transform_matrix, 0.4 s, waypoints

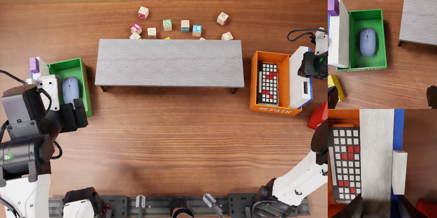R 385 -403 127, 20 4 -98, -13 -99 -7, 31. L 245 289 253, 63 7 -77, 11 -99 0, 93. Camera 24 27 902, 31 1 -95, -2 -100 -2
right matrix: 0.971 -0.134 0.199 0.385 -0.145 -0.989 0.042 -0.403 0.191 -0.069 -0.979 0.127; gripper: 0.031
left matrix: 0.767 0.106 0.633 0.245 0.083 -0.994 0.066 0.289 0.636 0.002 -0.772 0.253; gripper: 0.093

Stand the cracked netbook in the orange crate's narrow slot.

right matrix: 0.971 -0.136 0.197 0.386 -0.147 -0.988 0.042 -0.404 0.189 -0.070 -0.979 0.122; gripper: 0.000
left matrix: 0.768 0.106 0.632 0.246 0.084 -0.994 0.066 0.289 0.635 0.002 -0.772 0.253; gripper: 0.094
